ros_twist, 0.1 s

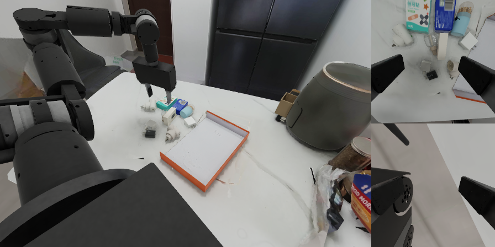R 259 -404 -429, 23 3 -97, 6 -100 -2, 86. L 432 595 148, 9 5 -99, 39 -92 -1, 86. Base. Head 50 46. Camera 123 60 607, 45 53 -72, 76 -65 0

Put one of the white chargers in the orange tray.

right_twist: {linear: {x: 0.000, y: 0.000, z: 0.000}, angular: {x: 0.00, y: 0.00, z: 0.00}}
right_gripper: {position: 0.086}
left_twist: {linear: {x: -0.170, y: 0.007, z: -0.257}, angular: {x: -0.12, y: 0.26, z: -0.44}}
left_gripper: {position: 0.086}
cmd_vel: {linear: {x: 0.001, y: -0.001}, angular: {z: -0.01}}
head: {pan: 0.00, tilt: 0.00}
